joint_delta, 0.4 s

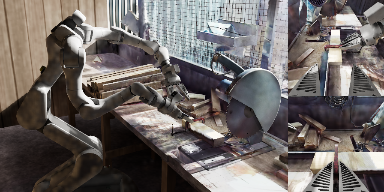R joints -52 9 -6 -118 -34 -60 36, 617 -101 67, 75 27 -60, 34 -94 0, 14. L joints -28 57 92 -94 -58 26 -35, 599 50 136, 24 -67 -71, -94 -34 0, 103. Camera 116 -1760 842, 13 93 -34, 99 -14 0

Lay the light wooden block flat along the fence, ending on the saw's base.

R497500500499502502498510 L500500500500500500500501
